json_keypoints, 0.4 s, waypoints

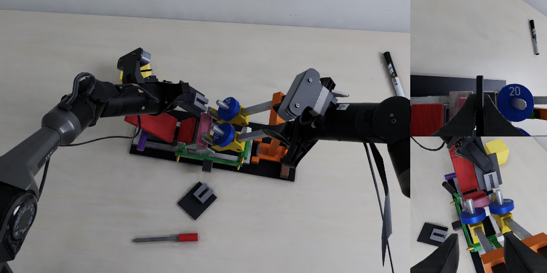R 345 -99 265, 29 67 -68, 92 -39 1, 39. L 435 75 154, 45 -66 -61, -6 -70 71, 5. Camera -1 -14 951, 40 4 -91, 10 -99 0
{"right": {"points": [310.3, -179.6, 346.8, 317.7, -87.5, 264.6, 372.3, -110.5, 265.2]}, "left": {"points": [381.4, 153.8, 227.1, 434.2, 66.2, 163.2, 435.6, 83.4, 145.5]}}

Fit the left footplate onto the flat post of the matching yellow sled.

{"right": {"points": [310.3, -179.6, 346.6, 317.3, -87.4, 264.5, 372.5, -110.6, 265.1]}, "left": {"points": [381.2, 153.2, 224.0, 433.3, 67.2, 157.7, 434.3, 81.2, 143.4]}}
